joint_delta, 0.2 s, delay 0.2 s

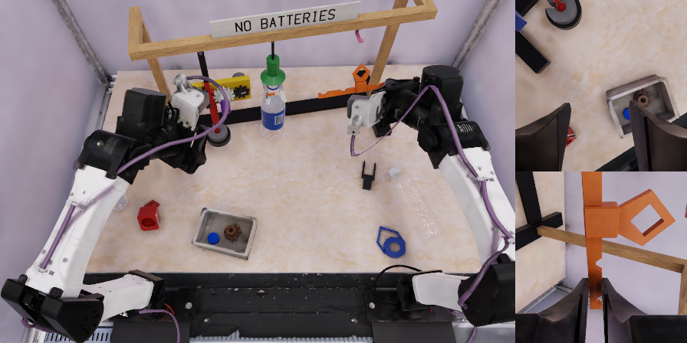R joints 7 73 72 -26 -16 -92, 410 -242 321, 81 39 -44, 44 9 89, 12. L joints -19 69 81 -58 10 11, 276 186 279, 58 -39 -71, -56 -83 0, 55. Camera -157 16 960, 49 4 -87, 1 -100 -4

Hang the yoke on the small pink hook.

R485542548558483506488 L500500500500500500499
